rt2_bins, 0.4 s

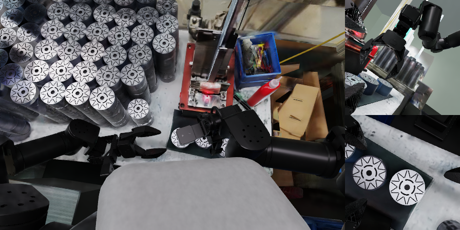R 300 -74 59, -3 7 -100, 87 49 1, 92. L 251 62 112, 26 -95 15, -46 -26 -85, 92. Camera 147 20 849, 26 5 -96, 18 -98 0

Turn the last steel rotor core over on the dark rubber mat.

0 127 140 127 130 128 135 1 128 128 128 128 128 128 0
